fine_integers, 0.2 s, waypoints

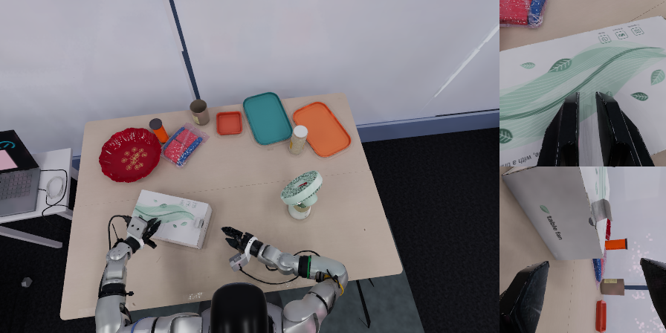R 260 53 106, 47 85 -25, 29 12 95, 69. L 314 287 117, 73 -47 -49, -54 -84 -1, 12. Camera 73 -32 1076, 41 0 -91, -4 -100 -1
25998,5291,10570,8015,21990,17969,6910,31418,28672,11738,23979,-7117,13992,1241

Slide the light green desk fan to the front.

25622,2901,10658,9740,21450,18787,7402,31852,25558,14749,22458,-8536,15567,2396
